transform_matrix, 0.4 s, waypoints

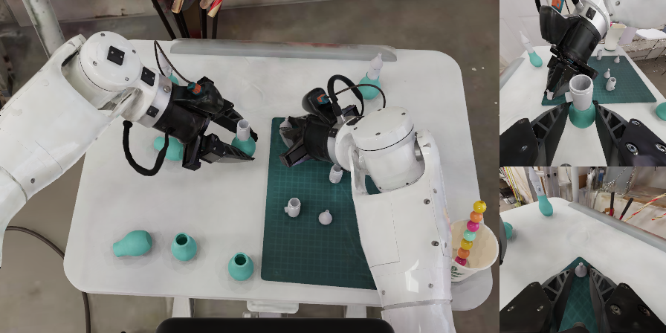R 551 -27 15, 58 51 -64, 65 -76 -1, 20. L 476 41 67, -5 -76 -65, -100 8 -2, 37. Camera 0 0 855, 49 4 -87, 3 -100 -2
right matrix: 0.491 0.654 0.575 0.551 0.414 -0.756 0.506 -0.027 0.766 -0.010 -0.643 0.015; gripper: 0.020
left matrix: -0.070 -0.996 -0.051 0.476 -0.649 0.085 -0.756 0.041 0.757 -0.020 -0.653 0.067; gripper: 0.037

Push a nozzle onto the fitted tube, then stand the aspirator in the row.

right matrix: 0.359 0.739 0.570 0.508 0.366 -0.673 0.642 -0.006 0.859 -0.021 -0.512 0.099; gripper: 0.000
left matrix: -0.070 -0.996 -0.051 0.476 -0.650 0.084 -0.755 0.041 0.757 -0.020 -0.653 0.067; gripper: 0.000
